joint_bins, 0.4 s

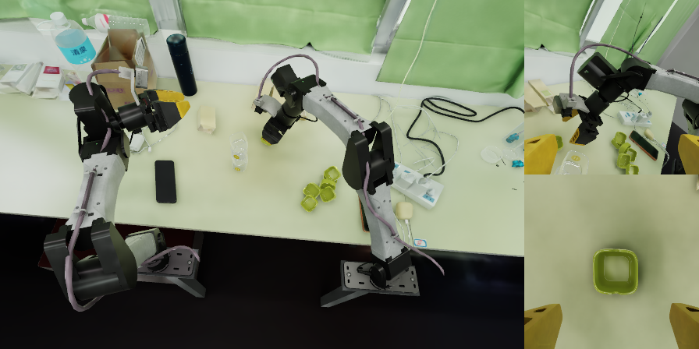R joints 34 135 124 -61 -10 -28, 425 9 82, 15 31 -94, 89 -45 -1, 71. L joints 18 63 45 18 78 -32, 297 233 334, 49 -87 0, -74 -42 52, 78. Camera -161 25 852, 48 1 -88, 7 -100 2

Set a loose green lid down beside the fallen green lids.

128 128 128 129 129 129 191 128 128 128 128 128 128 213
